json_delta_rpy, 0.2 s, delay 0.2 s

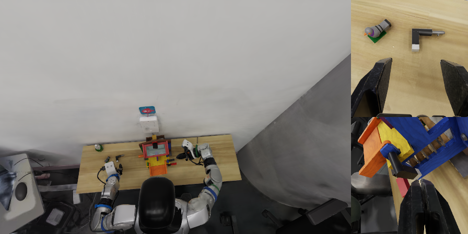R 281 -80 128, -12 86 -50, 82 -19 -53, 0. L 251 292 61, 68 19 -71, 26 -97 0, 48. Camera 30 -40 1205, 43 -2 -90, -1 -100 2

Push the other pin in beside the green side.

{"left": {"position": {"x": 11.9, "y": 2.5, "z": -10.6}, "rotation": {"roll": -0.6, "pitch": -0.3, "yaw": 0.6}, "grip": 0.36}}
